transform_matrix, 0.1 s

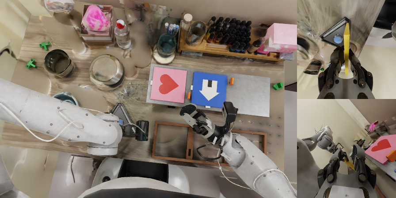R 322 -81 222, 36 86 36, 70 0 -71, 34. L 209 144 112, 3 2 -100, -99 -15 -3, 9. Camera 223 24 913, 17 3 -99, 18 -98 0
right matrix: 0.614 0.702 0.360 0.322 -0.507 0.002 0.862 -0.081 0.604 -0.712 0.357 0.222; gripper: 0.034
left matrix: 0.146 -0.989 0.025 0.209 -0.989 -0.146 0.016 0.144 -0.012 -0.027 -1.000 0.112; gripper: 0.009

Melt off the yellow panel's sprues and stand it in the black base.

right matrix: 0.615 0.702 0.360 0.322 -0.506 0.001 0.862 -0.080 0.605 -0.712 0.356 0.222; gripper: 0.035
left matrix: 0.145 -0.989 0.025 0.209 -0.989 -0.145 0.014 0.142 -0.010 -0.027 -1.000 0.112; gripper: 0.000
